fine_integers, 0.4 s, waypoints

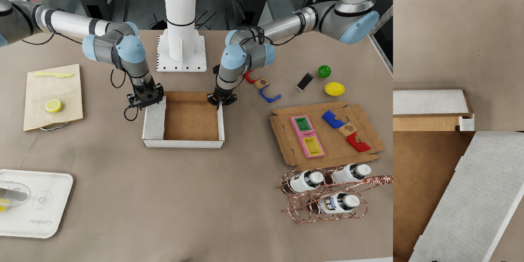R 377 -147 73, -1 0 -100, 41 -91 0, 75. L 371 167 35, 0 1 -100, 5 100 1, 10. Camera 855 -9 799, -43 7 -90, 6 100 5
37664,-14678,7346,30722,6518,-91,7515,37104,16709,3548,-731,-31379,-102,968

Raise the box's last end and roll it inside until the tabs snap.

35650,-16788,3342,31417,-1202,-25,7402,37055,16730,3576,-908,-31375,-75,0
